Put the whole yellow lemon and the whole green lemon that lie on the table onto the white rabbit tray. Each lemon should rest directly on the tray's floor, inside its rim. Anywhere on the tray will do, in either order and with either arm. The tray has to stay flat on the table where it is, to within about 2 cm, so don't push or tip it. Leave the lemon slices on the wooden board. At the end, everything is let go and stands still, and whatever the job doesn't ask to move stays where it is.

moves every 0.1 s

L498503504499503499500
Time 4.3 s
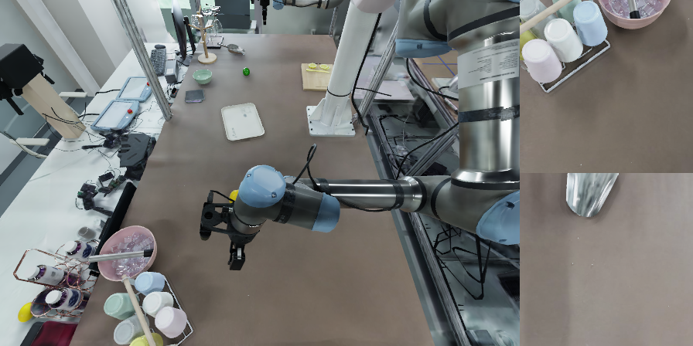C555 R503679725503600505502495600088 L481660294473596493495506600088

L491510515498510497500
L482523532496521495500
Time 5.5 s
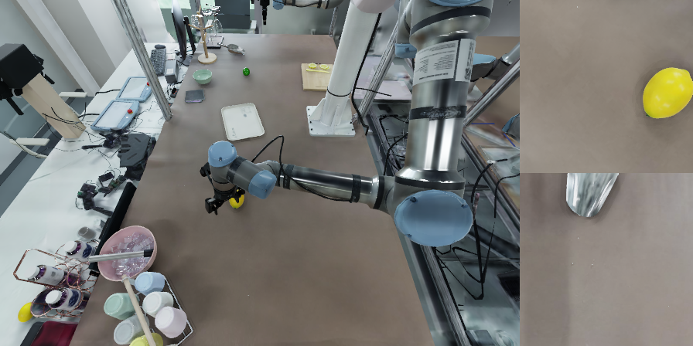C555 R503679725503600505502495600088 L468695344492600498583508555088

L515564596500547490500
L515551576501537492500
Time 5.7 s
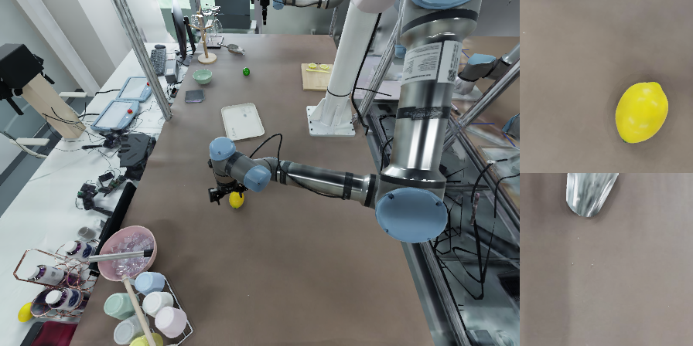C555 R503679725503600505502495600088 L470703356496600499593504537088

L512534552501525495500
L508521531500515497500
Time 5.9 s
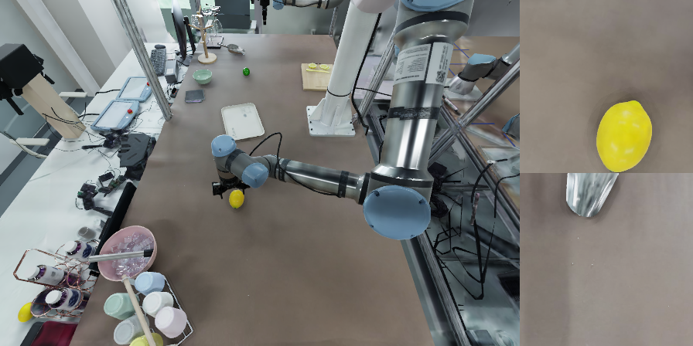C555 R503679725503600505502495600088 L471708364499600500597501525088

L505511516500508498500
L502505508500504499500
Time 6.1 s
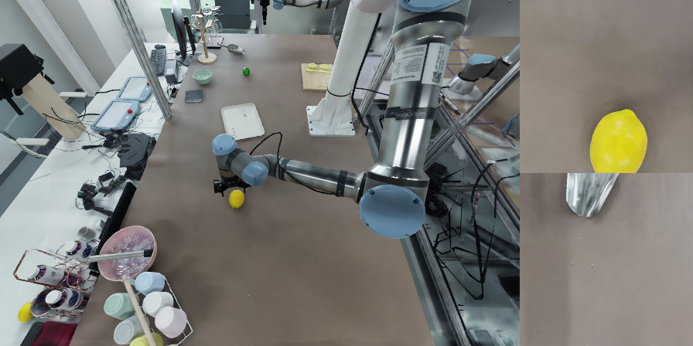C555 R503679725503600505502495600088 L472709366500600500598500521088

L501503504
L500501502
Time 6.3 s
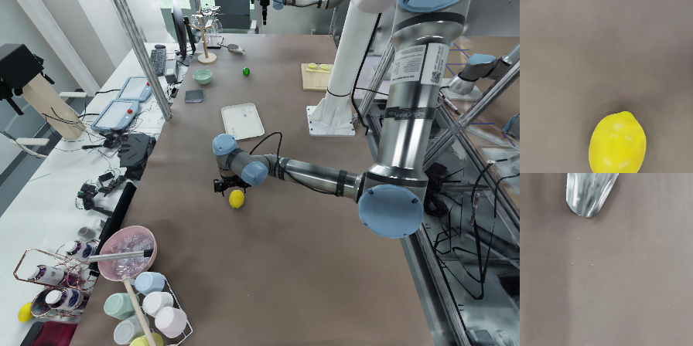C555 R503679725503600505502495600088 L472709367500600500598500520088

hold
hold
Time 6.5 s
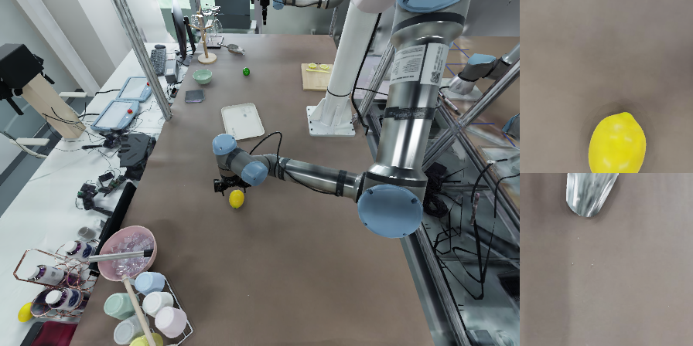C555 R503679725503600505502495600088 L472710367500600500598500520088

R495502496500496500500
R483507484501487499500
R464516465501472499500
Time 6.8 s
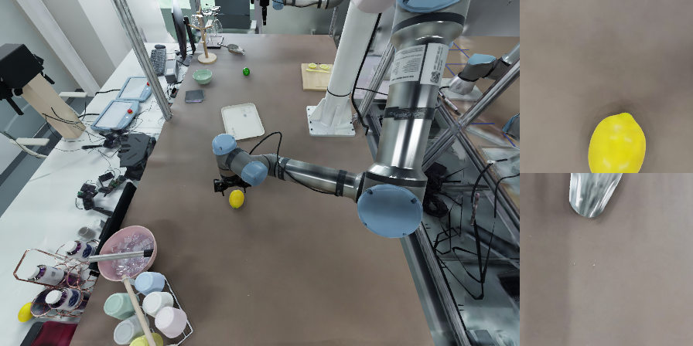C555 R501680724503600506498494600088 L472710367500600500598500520088

R445526440501455498500
R429538412501439497500
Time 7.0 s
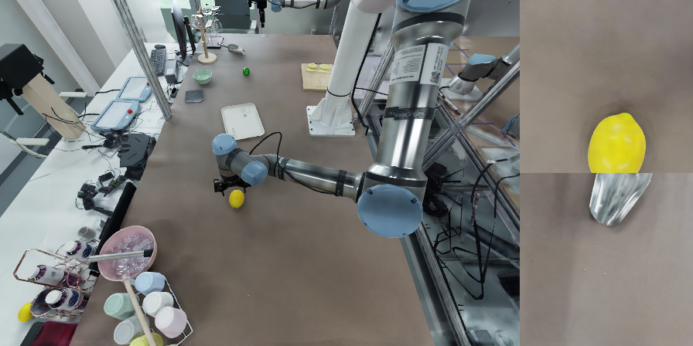C555 R496682718503600507482494598088 L472710367500600500598500520088

R441533424500449498500
R438542402499440497500
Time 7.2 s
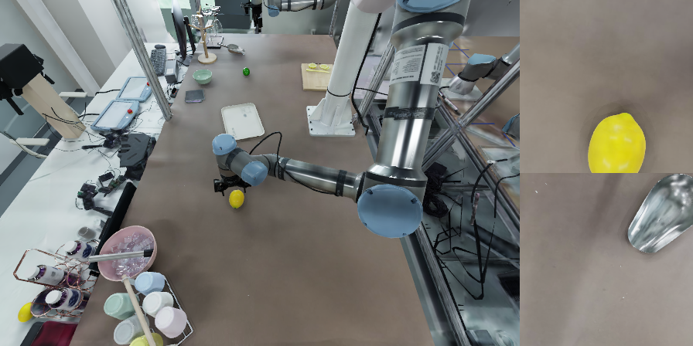C555 R487687707502600507458494591088 L472710367500600500598500520088

R441550381498434497500
R454541401498446498500
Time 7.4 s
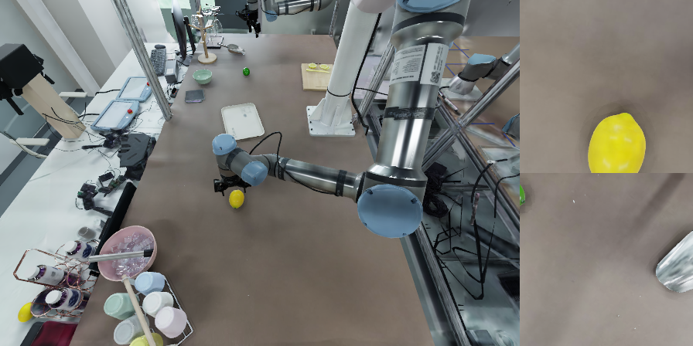C555 R481692695501600507437495577088 L472710367500600500598500520088

R458548381497440498500
R466552370495438498500
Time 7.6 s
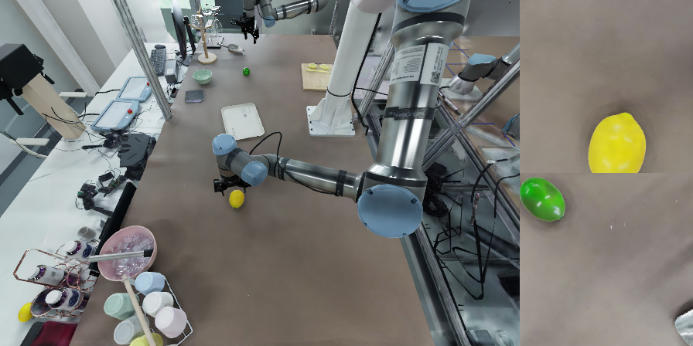C555 R475697681501600506420497560088 L472710367500600500598500520088

R476542395496451499500
R482543389495450499500
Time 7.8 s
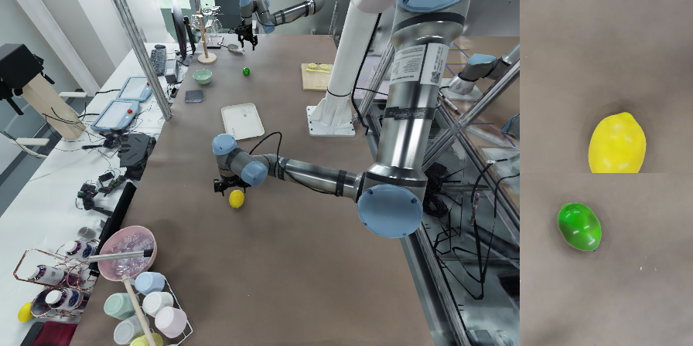C555 R472703667500600505408498539088 L472709367500600500598500520088

R490538398495456499500
R494532414495463499500
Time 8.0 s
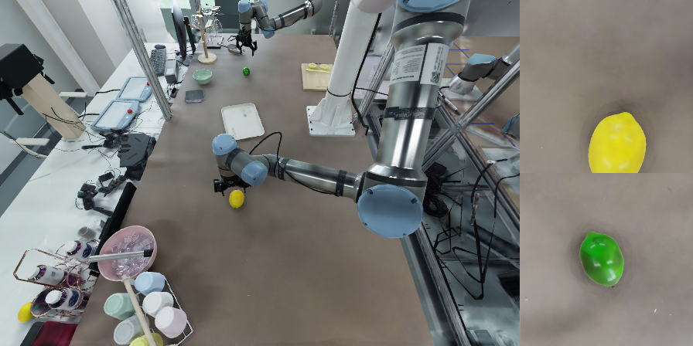C555 R471708655500600502402499521088 L472709367500600500598500520088

R497522438497474500500
R499514462498484500500
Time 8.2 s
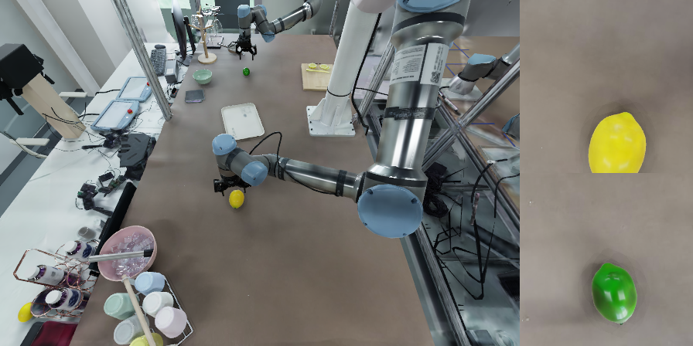C555 R471711646500600501400500509088 L472709367500600500598500520088

R500507480499492500500
R500504490499496500500
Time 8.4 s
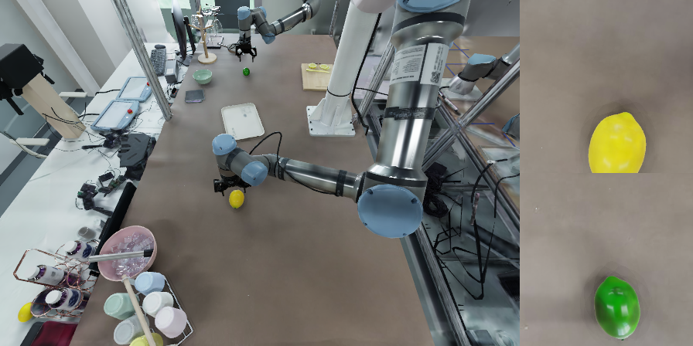C555 R471712643500600500400500505088 L472709367500600500598500520088

R500502495
R500501498
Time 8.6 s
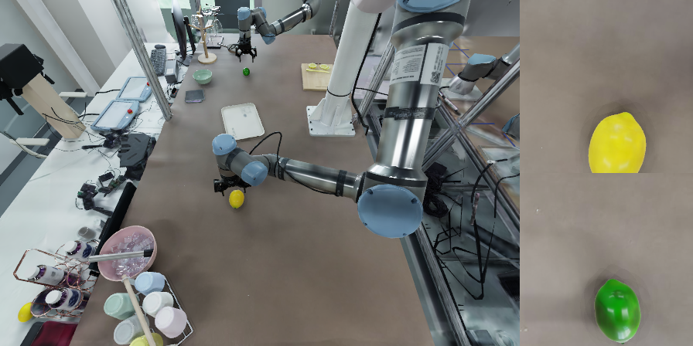C555 R471712642500600500400500504088 L472709367500600500598500520088

hold
hold
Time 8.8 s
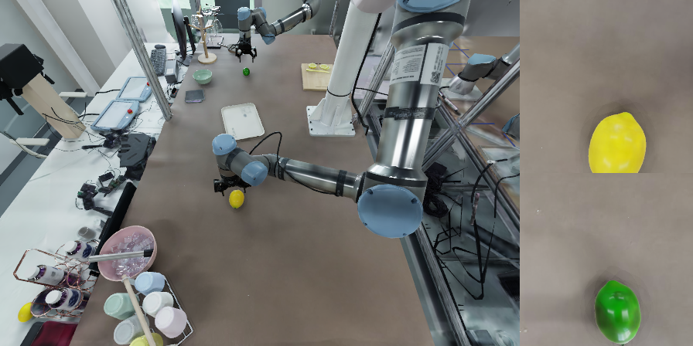C555 R471712642500600500400500503088 L472709367500600500598500520088

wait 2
R499505498500497500500 L501506501500505500500
R499511496501493500500 L501512502500509500500
R499516494501490500500 L501517503500514500500
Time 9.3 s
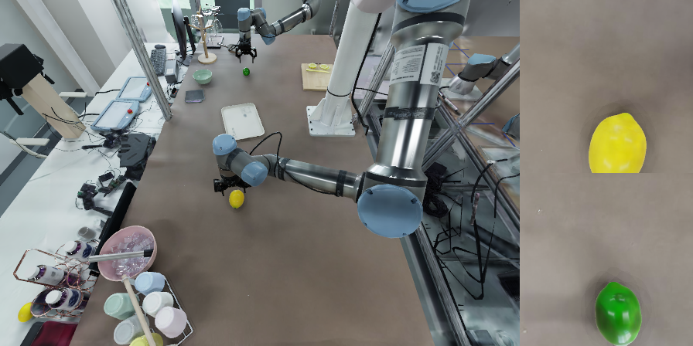C555 R471714642500600500400500501088 L472710367500600500599500517088

R499515494501490500500 L502517502500513500500
R499517494500489500500 L501518503500514500500
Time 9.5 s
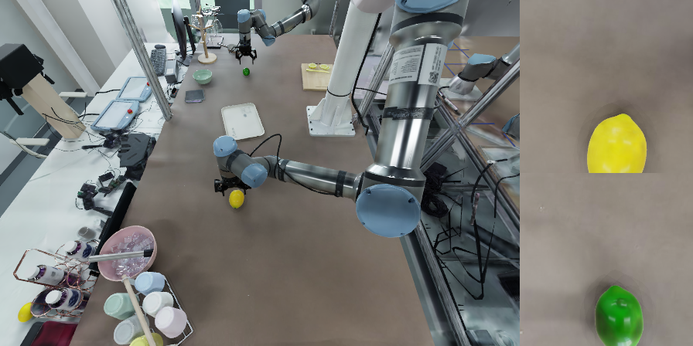C555 R471716641500600500400500496088 L472712367500600500599500511088

R499517493500489500500 L501519503500515500500
R499518493500489500500 L501520503500515500500
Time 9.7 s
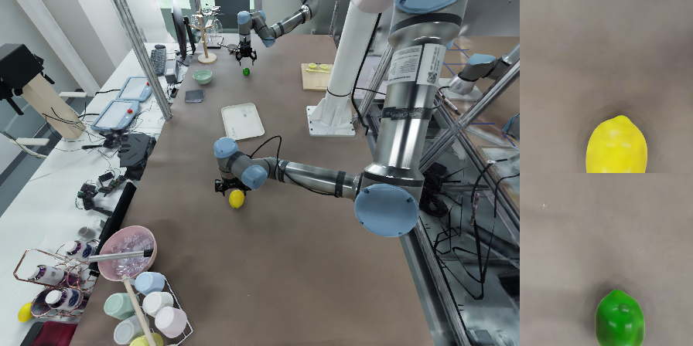C555 R470718640500600500400500492088 L472714368500600500600500505088

R498517493500489500500 L501519503500514500500
R499516495500492500500 L501518503500511500500
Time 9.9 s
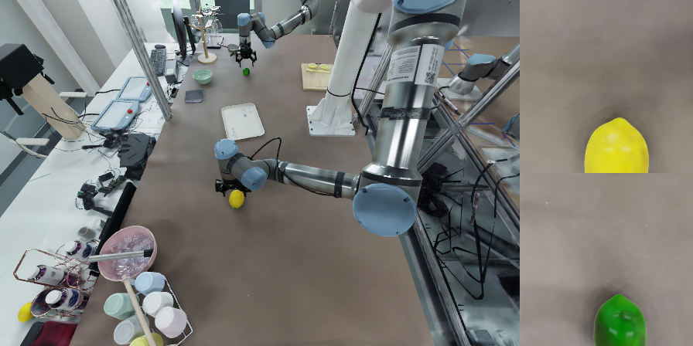C555 R470720639500600500401500487088 L472717368500600500600500499088

R499515496500495500500 L501517502500507500500
R499513497 L501516502500504500500
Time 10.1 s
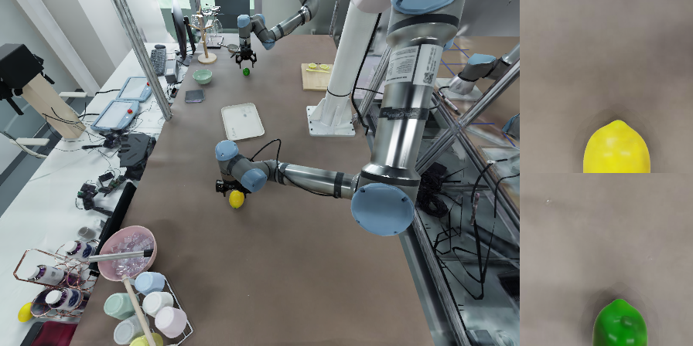C555 R470721638501600500401500485088 L472719368500600500600500496088

R499512497 L501515502
R500511498 L501514501
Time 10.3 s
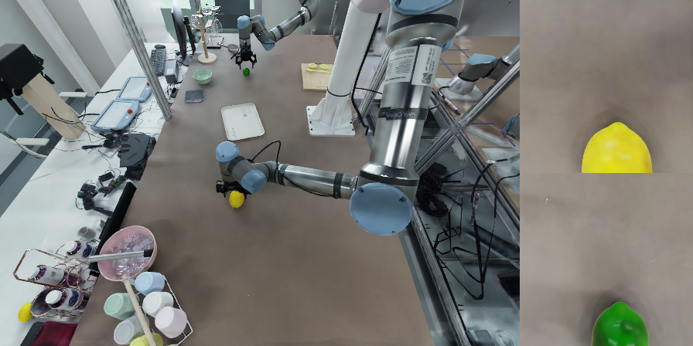C555 R470723638501600500401501484088 L473720368500600500600500494088

R500510498 L500513501
R500509498 L500512501
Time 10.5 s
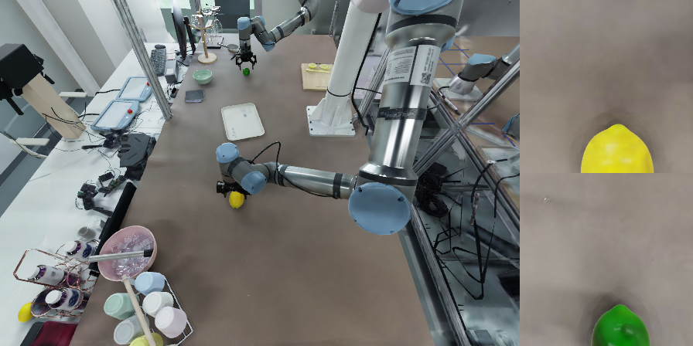C555 R470724638501600500401501484088 L473722368500600500600500494088

R500509498 L500511501
R500508499 L500510501
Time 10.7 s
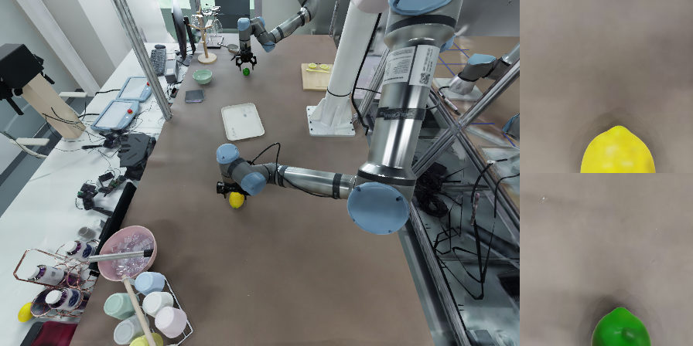C555 R470725638501600500401501484088 L472723368500600500600500494088

R499507499 L501509501
R499506499 L501508501
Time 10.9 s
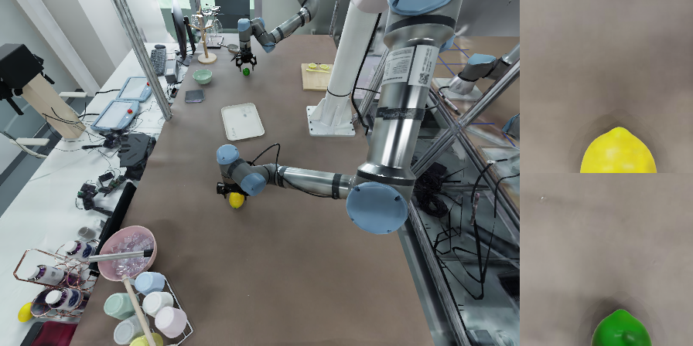C555 R470726637501600500401501484088 L472724369500600500600500494088

R499505499 L501507501
R500505499 L501507501
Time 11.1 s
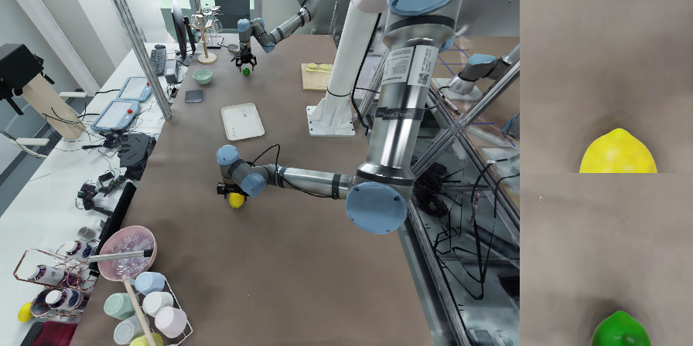C555 R470727637501600500401501484088 L473725369500600500600500494088

R500504499 L500506501
R500504499 L500506501
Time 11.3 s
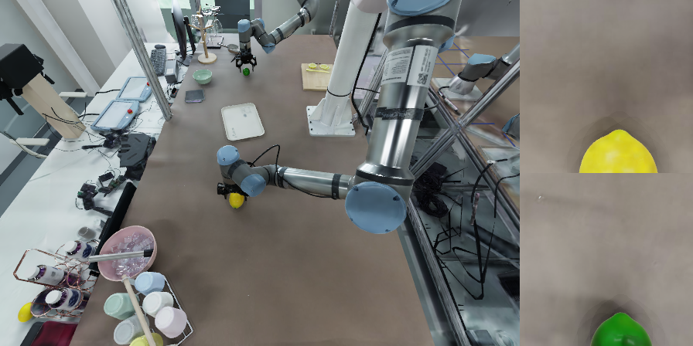C555 R470727637501600500401501484088 L473725369500600500600500494088

R500504500 L500506501
R500504500 L500506500
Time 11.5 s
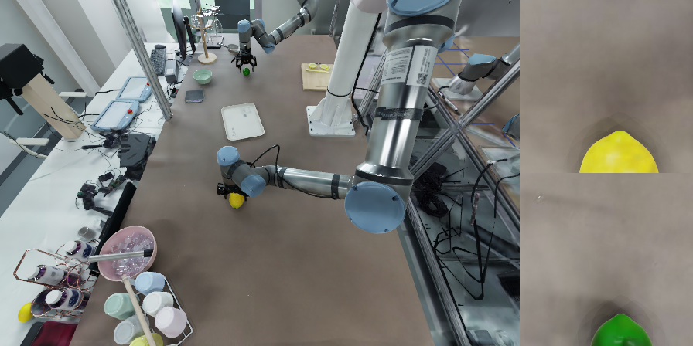C555 R470728637501600500401501484088 L472726369500600500600500494088

R499504500 L501505500
R499504500 L501505500
